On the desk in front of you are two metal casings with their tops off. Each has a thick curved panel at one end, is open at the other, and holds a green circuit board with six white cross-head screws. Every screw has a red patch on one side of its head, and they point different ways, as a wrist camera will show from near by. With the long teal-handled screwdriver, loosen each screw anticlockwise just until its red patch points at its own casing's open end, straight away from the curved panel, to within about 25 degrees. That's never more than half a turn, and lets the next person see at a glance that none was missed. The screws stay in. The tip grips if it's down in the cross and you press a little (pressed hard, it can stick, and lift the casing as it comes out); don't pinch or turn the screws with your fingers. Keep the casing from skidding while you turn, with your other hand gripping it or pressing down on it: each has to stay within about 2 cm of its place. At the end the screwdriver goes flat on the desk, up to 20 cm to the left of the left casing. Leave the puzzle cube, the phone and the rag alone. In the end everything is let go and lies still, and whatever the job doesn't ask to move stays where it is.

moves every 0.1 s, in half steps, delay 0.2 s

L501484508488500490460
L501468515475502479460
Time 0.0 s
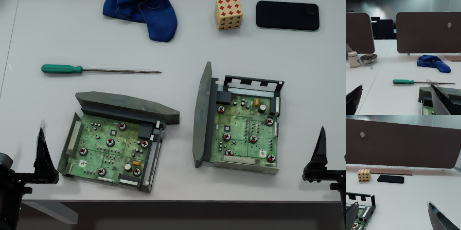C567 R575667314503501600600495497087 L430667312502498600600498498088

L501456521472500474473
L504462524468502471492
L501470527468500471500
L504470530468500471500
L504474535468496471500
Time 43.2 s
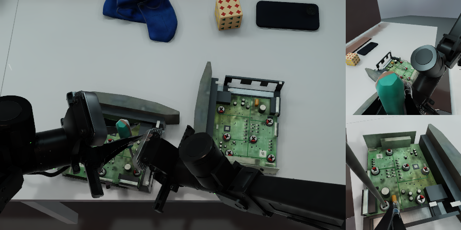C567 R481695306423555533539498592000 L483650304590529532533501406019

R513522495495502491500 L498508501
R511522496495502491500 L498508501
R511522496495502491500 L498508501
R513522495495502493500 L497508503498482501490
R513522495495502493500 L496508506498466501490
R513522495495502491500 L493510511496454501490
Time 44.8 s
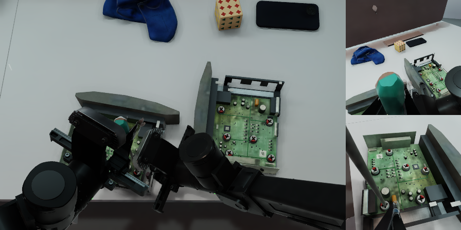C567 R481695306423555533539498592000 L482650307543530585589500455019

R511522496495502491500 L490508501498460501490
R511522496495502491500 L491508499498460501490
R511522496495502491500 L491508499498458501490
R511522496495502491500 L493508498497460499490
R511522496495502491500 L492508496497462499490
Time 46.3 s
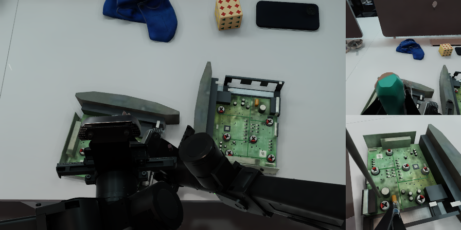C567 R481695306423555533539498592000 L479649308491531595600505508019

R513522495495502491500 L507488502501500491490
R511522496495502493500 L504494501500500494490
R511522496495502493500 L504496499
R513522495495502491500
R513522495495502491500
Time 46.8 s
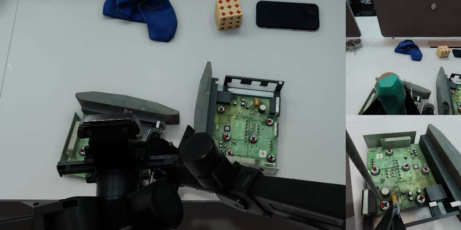C567 R481695306423555533539498592000 L480647308492531595600501508019

R511522496495502491500
R511522496495502491500
R511522496495502491500
R511522496495502491500
R511522496495502491500 L503494501502516499490
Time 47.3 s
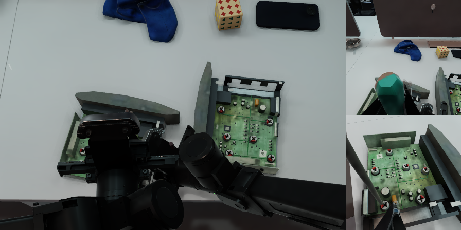C567 R481695306423555533539498592000 L480647308492531595600501508019

R511522496495502491500 L506486500502530499490
R511522496495502491500 L507474502502538499490
R513522495495502491500 L505474502503542501490
R511522496495502491500 L496486499503544503490
R511522496495502491500 L490492497503544501490
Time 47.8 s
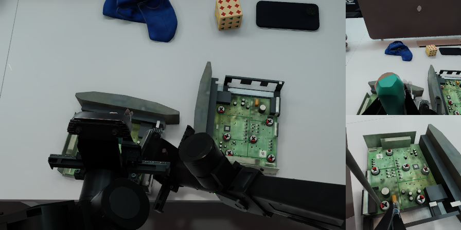C567 R481695306423555533539498592000 L479644307509531594600499490019

R513522495495502491500 L484496497503544501490
R513522495495502491500 L482496496503546501490
R511522496495502491500 L482496496502544499490
R511522496495502491500 L483498495503544501490
R511522496495502491500 L487500492503542501490
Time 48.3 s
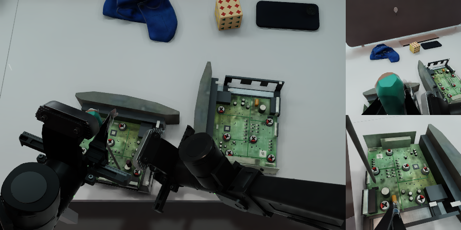C567 R481695306423555533539498592000 L472643307538531587592499461019

R511522496495502491500 L490500491503540501490
R513522495495502491500 L492498490502540499490
R511522496495502491500 L494498489502540499490
R511522496495502491500 L504492488504530499490
R511522496495502491500 L507492489506532498490
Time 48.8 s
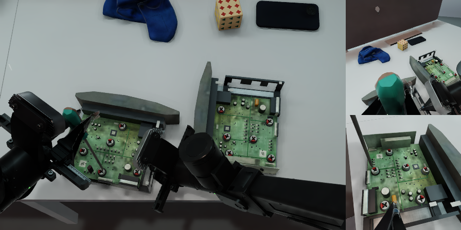C567 R481695306423555533539498592000 L464644307560532573578498437019

R513522495495502491500 L499496492506536498490
R511520496495502491500 L501496491506530498490
R511522496495502491500 L510498486506534498490
R513522495495502491500 L512500487506538498490
R511522496495502493500 L511500490506532498490
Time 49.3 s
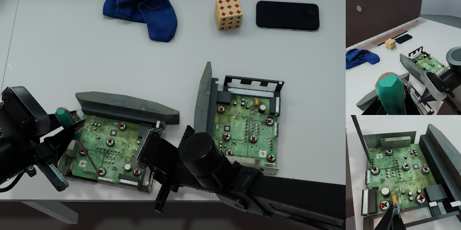C567 R481695306424555533539498592000 L462645307572532562566497425019

R511522496495502493500 L512500485506536498490
R513522495495502491500 L510498486506542498490
R513522495495502491500 L510498486505532496490
R511522496495502491500 L508496487505518496490
R511522496495502491500 L507488489507510495490
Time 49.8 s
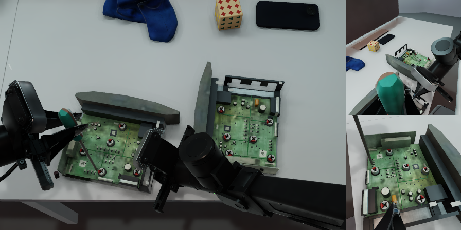C567 R481695306423555533539498592000 L463647306584533543546497411019

R513522495495502491500 L506490494504508494490
R511522496495502491500 L506490494502506495490
R511522496495502491500 L506492494502506495490
R513522495495502491500 L504492494503504497490
R513522495495502491500 L503494497
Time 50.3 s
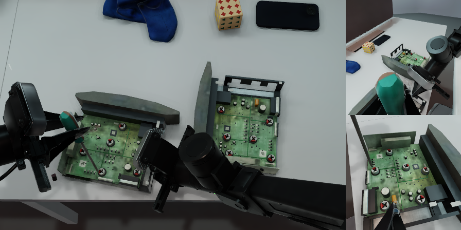C567 R481695306423555533539498592000 L463647306586532539542497409019

R511522496495502491500
R511522496495502491500
R513522495495502491500
R513522495495502491500
R511522496495502491500 L498502501
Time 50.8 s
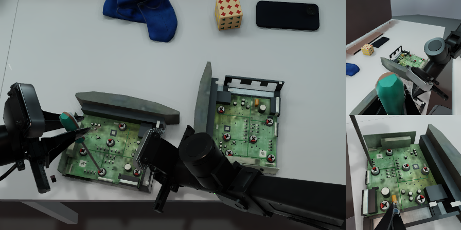C567 R481695306423555533539498592000 L463646305587530539541498409019

R511522496495502491500 L497502503
R513522495495502491500 L499508503
R513522495495502491500 L498510501
R511522496495502491500 L500514500
R511522496495502491500 L500516500
R513522495495502491500 L500520500
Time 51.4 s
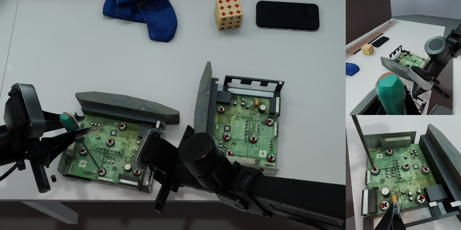C567 R481695306423555533539498592000 L463647305587530538541498409019

R513522495495502491500 L500522500
R511522496495502491500 L497514503500484500490
R511522496495502491500 L496508506498468501490
R513522495495502491500 L492510513496454501490
R513522495495502491500 L489510517494450500490
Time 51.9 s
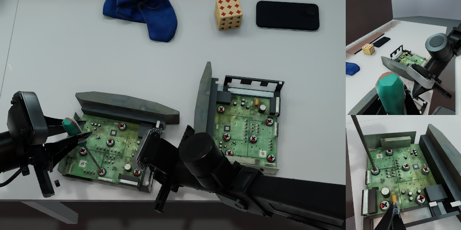C567 R481695306423555533539498592000 L464650305586528542544500410019

R511522496495502491500 L487508517494450500490
R511522496495502491500 L487508517494450500490
R513522495495502491500 L485510516494450500490
R513522495495502491500 L484510514493448498490
R511522496495502491500 L481510513493450498490
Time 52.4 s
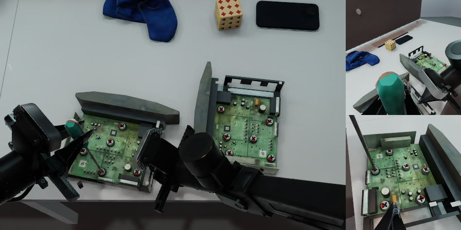C567 R481695306423555533539498592000 L464650305568529568570502429019

R511522496495502491500 L481510511493450498490
R513522495495502491500 L481510511495450498490
R513522495495502491500 L480510509495450498490
R511522496495502491500 L478508510495448498490
R511522496495502491500 L479510507495448498490
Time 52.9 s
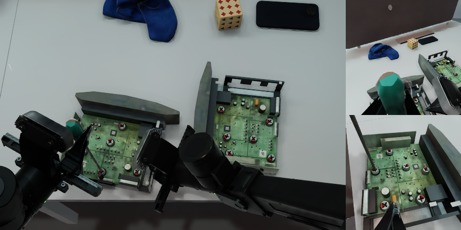C567 R481695306423555533539498592000 L464650307542529586590502456019

R513522495495502491500 L479508506497450497490
R513522495495502491500 L478508504497450497490
R511522496495502491500 L479508501497452499490
R511522496495502491500 L480508499497452499490
R511522496495502493500 L484498497499470498490
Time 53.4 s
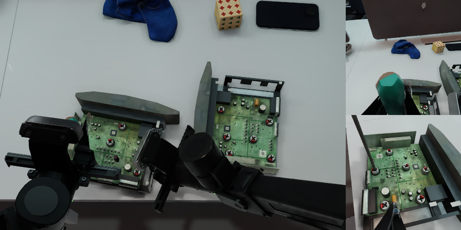C567 R481695306423555533539498592000 L462650308509530595600501491019

R511520496495502493500 L489488498500486500490
R513522495495502491500 L492482496
R513522495495502491500 L493476498
R511522496495502491500 L491484499
R511522496495502491500 L488492502503494501490
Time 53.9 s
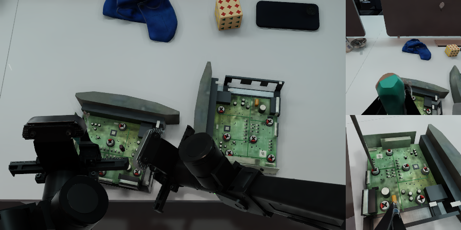C567 R481695306423555533539498592000 L462648308495532595600501505019

R513522495495502491500 L488496502503494501490
R513522495495502491500 L490494501503494503490
R511522496495502491500 L489494500503494503490
R511522496495502491500 L487494500505494502490
R513522495495502491500 L488494502505492502490
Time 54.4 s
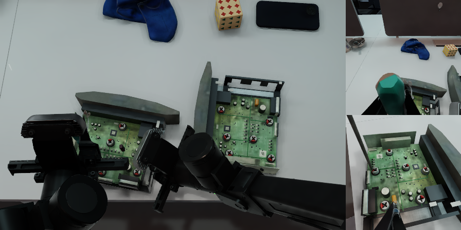C567 R481695306423555533539498592000 L463647308496533594600500504019

R513522495495502491500 L492496503503494501490
R511522496495502491500
R511522496495502491500
R513522495495502491500
R513522495495502491500
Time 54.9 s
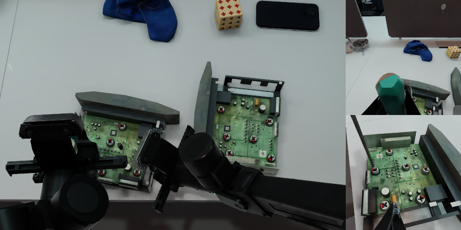C567 R481695306423555533539498592000 L461647308494531595600501507019

R511522496495502491500
R511522496495502491500
R511522496495502491500 L489484510
R513522495495502491500 L478470523
R513522495495502491500 L475476532
R511522496495502491500 L481492535
R511522496495502491500 L486502531500508500490
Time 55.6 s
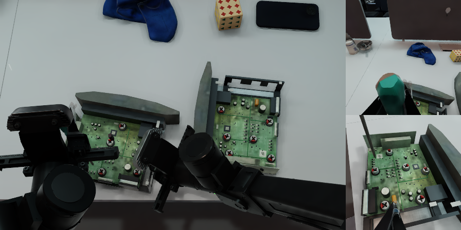C567 R481695306423555533539498592000 L457643311491531595600500510019

R513522495495502491500 L494502524500508500490
R513522495495502491500 L500506517500508500490
R511522496495502491500 L500510513500506500490
R511522496495502491500 L501512510
R513522495495502491500 L501510510
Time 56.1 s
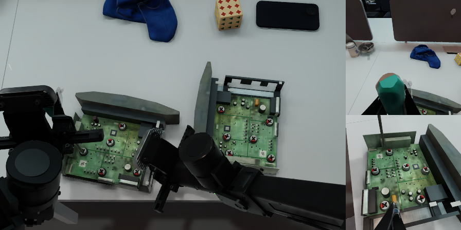C567 R481695306423555533539498592000 L452644317491531595600501509019

R513522495495502491500 L502508512
R513522495495502491500 L502508512
R511522496495502491500 L503506509501506497490
R511522496495502491500 L506504506501506497490
R513522495495502491500 L510500503
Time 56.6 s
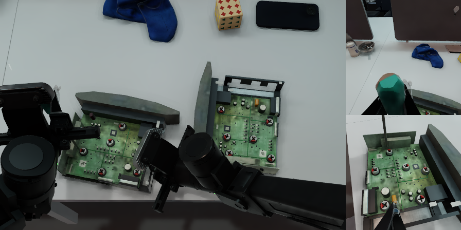C567 R481695306423555533539498592000 L450646319491531595600501509019

R513522495495502491500 L509500501
R511522496495502491500 L509500501
R513522495495502491500 L509500501
R513522495495502491500 L507500502
R511522496495502493500
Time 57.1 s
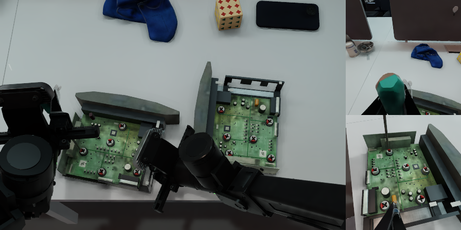C567 R481695306423555533539498592000 L451646319492531595600500508019

R511522496495502491500
R513522495495502491500
R513522495495502491500
R511522496495502491500 L500504500
R513522495495502491500 L499508498
R513522495495502491500 L497514499
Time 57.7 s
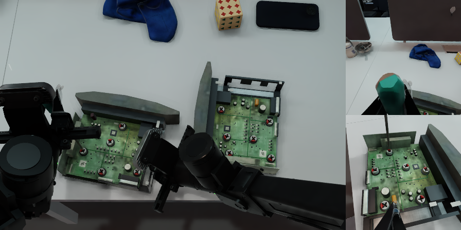C567 R481695306423555533539498592000 L451646319494531595600500507019

R513522495495502491500 L498516501
R511522496495502491500 L500518500
R511522496495502491500 L500520500
R513522495495502491500 L498512501499486498490
R513522495495502491500 L496510499498472501490
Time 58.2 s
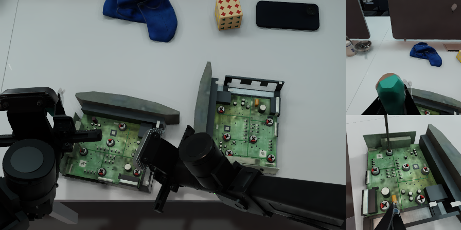C567 R481695306423555533539498592000 L451650319493530595600500507019

R513522495495502491500 L490510497498462501490
R511522496495502491500 L488508496497460499490
R511522496495502491500 L487510494497460499490
R513522495495502491500 L487510492497460499490
R513522495495502491500 L488510491497464499490
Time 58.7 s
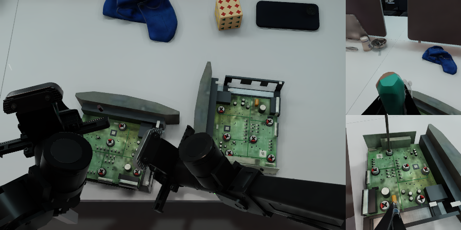C567 R481695306423555533539498592000 L450650320470529591595501531019

R511522496495502491500 L488510491497470499490
R511522496495502491500 L490510491499474498490
R513522495495502491500 L490510491499476498490
R513522495495502491500 L490502491499484498490
R511522496495502491500 L493492492497494497490
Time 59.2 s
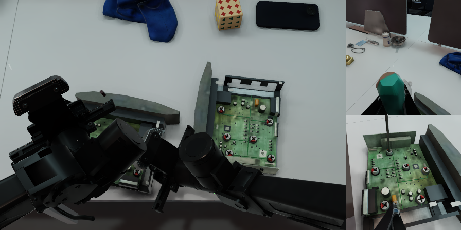C567 R481695306423555533539498592000 L449650321446529579583502555019

R511522496495502491500 L495484493
R513522495495502491500 L496478495
R513522495495502491500 L496486495
R511522496495502491500 L494492496
R511522496495502491500 L494496496
